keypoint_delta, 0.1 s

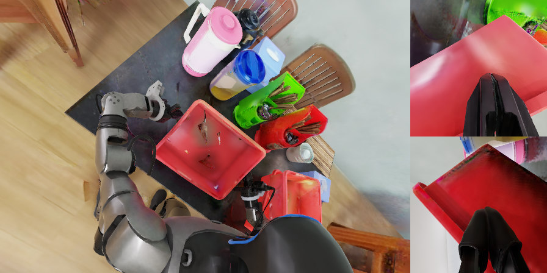R 487 571 58, -23 -11 97, -25 97 5, 0. L 226 567 219, 91 39 13, 36 -91 22, 0. Camera 713, 47 85 24, 87 -49 0

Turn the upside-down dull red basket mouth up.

R500506522504522504508523501 L526508504494514505493513503
